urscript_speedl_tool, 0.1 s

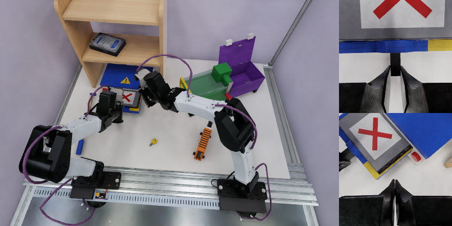R -100 754 542, -57 58 58, 72 0 70, 0. L -227 839 496, 9 72 69, 99 -1 -13, 12. Camera 888, 2 85 52, 100 -2 0

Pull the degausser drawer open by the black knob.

speedl(in_tool([0.085, -0.036, 0.105, 0.19, -0.32, -0.21]), a=5) # right
rq_move(255) # right
speedl(in_tool([-0.020, -0.002, -0.024, -0.01, -0.01, 0.03]), a=5) # left
rq_move(255) # left
